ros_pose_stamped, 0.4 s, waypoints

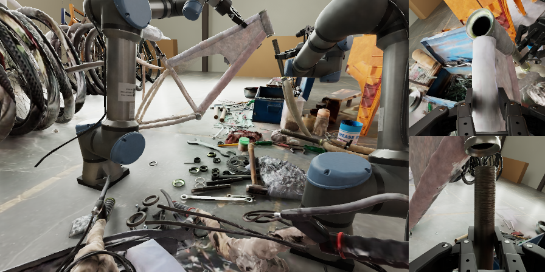R 703 -176 457, 53 83 -19, 84 -48 26, 26. L 664 9 608, 60 -61 -52, -80 -41 -44, 34. Camera -500 -259 477, 85 36 -38, 38 -92 0
right_pose: {position: {x: 0.7029, y: -0.1758, z: 0.4574}, orientation: {x: -0.621, y: -0.455, z: -0.595, w: 0.228}}
right_gripper: {position: 0.0256}
left_pose: {position: {x: 0.6638, y: 0.0094, z: 0.6079}, orientation: {x: 0.684, y: -0.539, z: 0.488, w: 0.060}}
left_gripper: {position: 0.0341}

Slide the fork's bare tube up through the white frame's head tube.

right_pose: {position: {x: 0.7008, y: -0.1734, z: 0.4580}, orientation: {x: -0.619, y: -0.456, z: -0.598, w: 0.225}}
right_gripper: {position: 0.0000}
left_pose: {position: {x: 0.6649, y: 0.0075, z: 0.6058}, orientation: {x: 0.684, y: -0.540, z: 0.488, w: 0.060}}
left_gripper: {position: 0.0001}
